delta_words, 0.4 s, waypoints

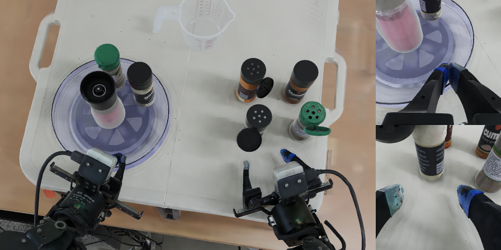R 132 877 212, -28 35 89, 95 1 30, 60. L -112 865 210, 41 50 77, 88 1 -48, 0. Camera 911, 0 96 30, 100 0 0

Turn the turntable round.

R right 1 up 1 away 2 tipaway 0 open 1 L right 30 down 9 away 2 tipnear 4 tipleft 1
